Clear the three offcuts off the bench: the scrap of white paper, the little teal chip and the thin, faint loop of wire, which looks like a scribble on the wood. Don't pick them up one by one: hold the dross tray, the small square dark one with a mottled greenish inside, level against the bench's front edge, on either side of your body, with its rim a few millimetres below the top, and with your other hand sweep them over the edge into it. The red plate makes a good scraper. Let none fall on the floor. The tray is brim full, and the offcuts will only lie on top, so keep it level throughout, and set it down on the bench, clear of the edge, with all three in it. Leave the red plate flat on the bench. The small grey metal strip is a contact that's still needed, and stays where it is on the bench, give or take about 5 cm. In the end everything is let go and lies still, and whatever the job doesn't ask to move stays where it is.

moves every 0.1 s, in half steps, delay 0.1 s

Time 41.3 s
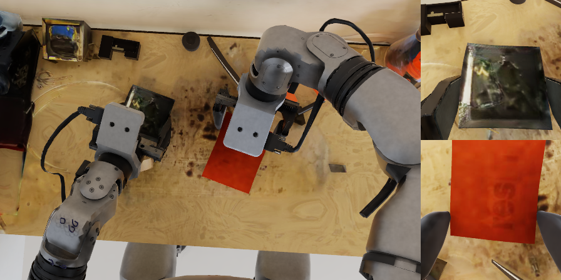C586 R510670263478583449408500540075e548611256 L472672270525564572595499468070e446644200

R486494505484544509490 L491474488512496497490
R484494505485544511490 L491476488512496499490
R482494503485544513490 L491476488512496499490
R480494503485544513490 L491478490512496499490
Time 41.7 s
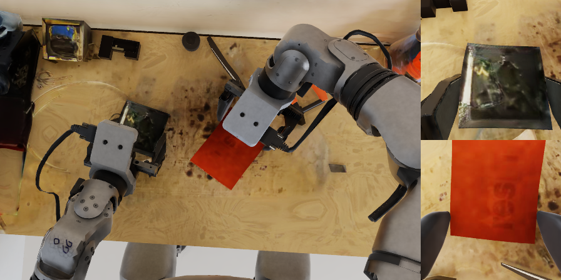C586 R509670263461577450422501562075e551612254 L471671265524564573595498470070e445641193

R476494503485542515490 L489478487512494499490
R476494503487542515490 L489478487512496499490
R476494505489544515490 L489476489512496499490
R474494505489544517490 L489480487512496499490
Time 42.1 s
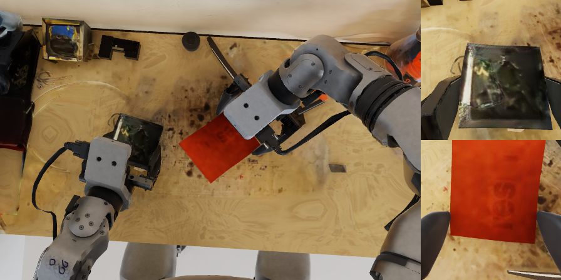C586 R506670264443570457441501581075e556613252 L469671260522564574596498473070e445638187

R472494503491542518490 L491480488512496499490
R474496503491542518490 L491480488512496499490
R474498505493542520490 L491478488512498499490e487474475
R476508505495538518490 L491480486510498498490e487470475
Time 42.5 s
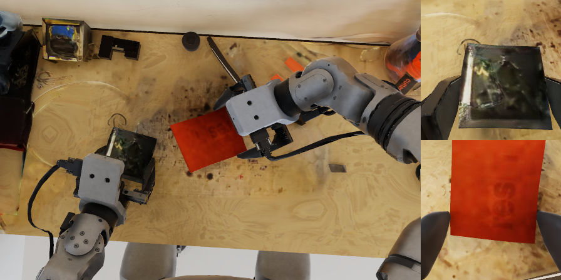C586 R502671264427562471464502593075e560615249 L466671255520563575597498476070e444634181

R480516505497532516490 L493480486510496498490
R486522505498520510490 L495480486510496496490
R490524505500512508490 L493482486510496498490
R498534502500508502490 L491482486512496499490
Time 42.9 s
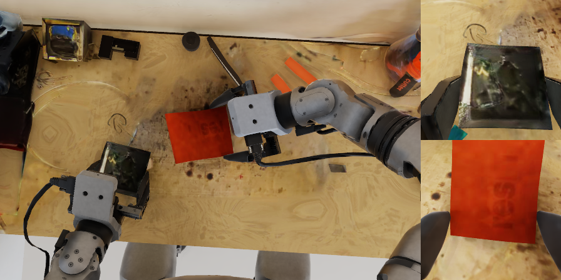C586 R499673265418554481477500597075e561619246 L464671250518563575598498479070e444629176

R504540498498508500490 L491484484510496498490
R508536498496506496490 L489486483510496498490
R512530497496506492490 L489486483510496498490
R512516497497506488490 L489486483510496498490
